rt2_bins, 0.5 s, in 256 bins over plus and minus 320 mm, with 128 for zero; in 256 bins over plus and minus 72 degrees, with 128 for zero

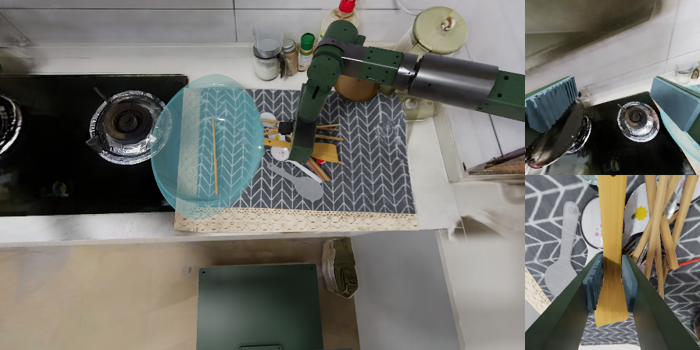R 494 -101 55, 0 -1 -100, 98 -21 0, 21. L 458 377 419, 93 2 -36, -10 -95 -31, 86. Camera 226 19 682, 29 -4 -96, -3 -100 3

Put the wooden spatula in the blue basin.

0 128 124 159 128 128 128 255 128 128 128 128 128 128 0
